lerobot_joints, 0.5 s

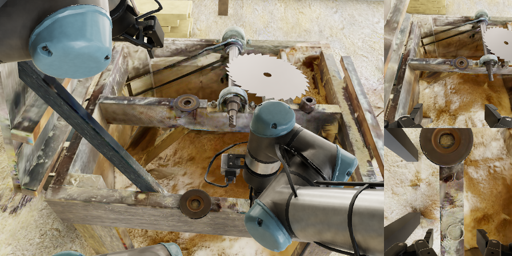R joints -37 -79 -147 -44 90 -216, 282 -93 33, 1 0 -100, 100 -1 1, 65. L joints -76 -54 -112 -76 84 -168, 374 183 405, 45 1 -89, 2 -100 0, 87. Camera -111 3 753, 65 9 -75, 9 -100 -4
{"right_j1.pos": -36.7, "right_j2.pos": -79.5, "right_j3.pos": -146.6, "right_j4.pos": -44.1, "right_j5.pos": 89.9, "right_j6.pos": -215.6, "right_grip.pos": 75, "left_j1.pos": -75.5, "left_j2.pos": -54.5, "left_j3.pos": -112.5, "left_j4.pos": -76.4, "left_j5.pos": 84.2, "left_j6.pos": -168.1, "left_grip.pos": 99}

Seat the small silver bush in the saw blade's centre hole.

{"right_j1.pos": -37.2, "right_j2.pos": -79.9, "right_j3.pos": -147.1, "right_j4.pos": -43.2, "right_j5.pos": 89.9, "right_j6.pos": -216.1, "right_grip.pos": 66, "left_j1.pos": -75.5, "left_j2.pos": -54.5, "left_j3.pos": -112.5, "left_j4.pos": -76.4, "left_j5.pos": 84.2, "left_j6.pos": -168.1, "left_grip.pos": 100}
